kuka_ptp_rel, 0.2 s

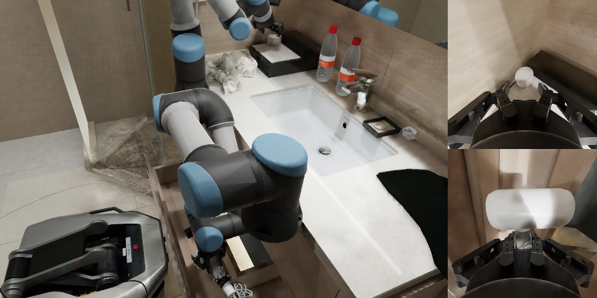R joints -92 10 127 -211 -97 -13, -97 -160 191, 11 -27 -96, 98 20 5, 33. L joints -196 -97 151 -173 -54 -46, 428 495 767, 54 45 -71, 64 -77 0, 66. Camera -293 -744 1270, 29 71 -64, 93 -37 0

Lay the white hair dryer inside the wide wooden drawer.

R: PTP_REL {A1 -0.04, A2 4.71, A3 -6.41, A4 1.70, A5 -0.01, A6 -0.04}
R: GRIP(0.2)
L: PTP_REL {A1 3.03, A2 7.61, A3 -1.56, A4 -7.82, A5 -1.58, A6 3.14}
L: GRIP(66.0)
